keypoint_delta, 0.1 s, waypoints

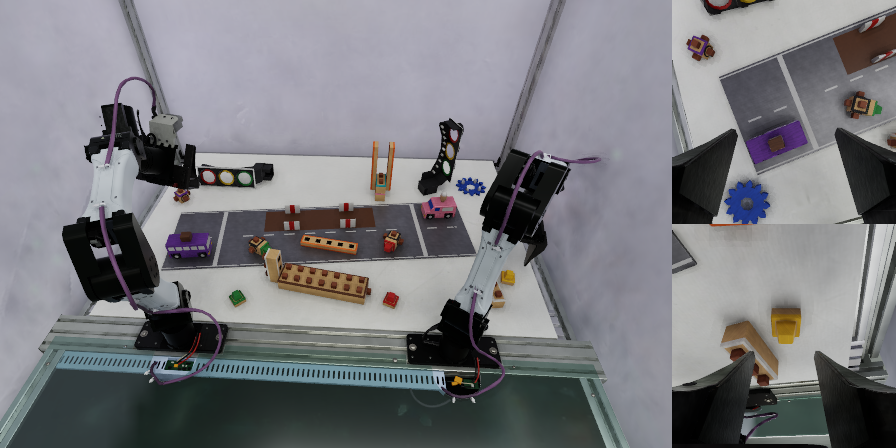R 441 749 665, 0 100 2, 96 1 -28, 54. L -385 578 773, 25 62 75, 95 0 -32, 88. Camera 819, -1 69 73, 100 1 0

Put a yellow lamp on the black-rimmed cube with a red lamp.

R499499499504499494496499496 L501499500499502500498501498
